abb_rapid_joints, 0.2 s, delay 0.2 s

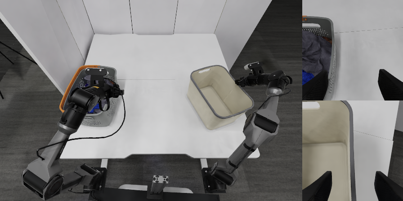R joints -34 118 -116 31 66 -56, 488 -506 246, 61 18 -77, 27 -96 0, 54. L joints -26 70 -85 14 64 -23, 318 202 401, 73 -12 -67, -13 -99 4, 64. Camera -107 22 953, 54 0 -84, 0 -100 0
T_ROB_R: MoveAbsJ [-34.1,118.1,-115.6,31.3,65.6,-56.5], vmax, fine, tool0;
T_ROB_R: g_MoveTo 54.4;
T_ROB_L: MoveAbsJ [-25.6,70.4,-85.1,14.0,64.4,-23.0], vmax, fine, tool0;
T_ROB_L: g_MoveTo 64.0;

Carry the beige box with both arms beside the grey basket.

T_ROB_R: MoveAbsJ [-33.8,121.4,-113.9,33.7,63.1,-62.0], vmax, fine, tool0;
T_ROB_R: g_MoveTo 47.1;
T_ROB_L: g_MoveTo 63.1;
